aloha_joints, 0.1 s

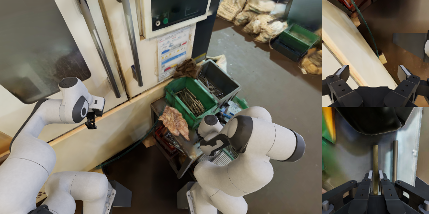R joints -52 11 36 -162 -58 170 50, 346 -333 27, 5 -6 -100, -82 -57 -1, 9. L joints -1 -41 1 -154 0 113 45, 331 304 314, 2 -1 -100, -100 0 -2, 85. Camera -84 -48 1138, 53 0 -85, 2 -100 1
[-0.014, -0.723, 0.019, -2.682, -0.004, 1.972, 0.785, 1.00, -0.904, 0.188, 0.627, -2.826, -1.004, 2.964, 0.878, 0.11]

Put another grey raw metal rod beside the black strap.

[-0.014, -0.723, 0.019, -2.682, -0.004, 1.972, 0.785, 1.00, -0.904, 0.188, 0.627, -2.826, -1.004, 2.962, 0.878, 0.00]
